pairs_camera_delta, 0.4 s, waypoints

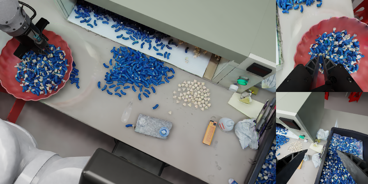R 401 51 675, 10 -36 93, 98 18 -4, 82. L -306 -134 912, 22 33 92, -54 83 -17, 7. Camera 914, 0 -21 -98

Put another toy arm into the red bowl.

L: position x=-1 y=+1 z=+3 rotation rx=-0.3 ry=-0.1 rz=+0.2 grip=+15
